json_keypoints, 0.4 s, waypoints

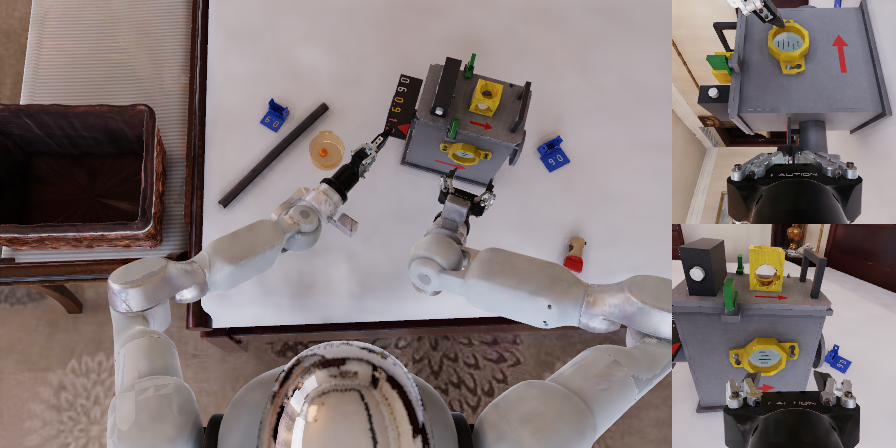R 526 -293 143, 77 -40 -49, -41 -91 9, 70. L 631 -120 130, 75 -66 0, 0 -1 -100, 4. Camera 51 11 1278, 31 -1 -95, 0 -100 1
{"right": {"points": [433.2, -245.5, 202.0, 544.4, -252.5, 138.6, 507.6, -334.1, 146.9]}, "left": {"points": [541.1, -41.4, 129.7, 631.5, -120.5, 118.0, 631.5, -120.3, 142.1]}}

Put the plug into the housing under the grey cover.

{"right": {"points": [395.2, -265.0, 177.4, 504.3, -297.3, 118.9, 450.9, -368.1, 126.1]}, "left": {"points": [541.2, -41.3, 129.7, 631.6, -120.3, 120.0, 631.6, -120.2, 140.0]}}
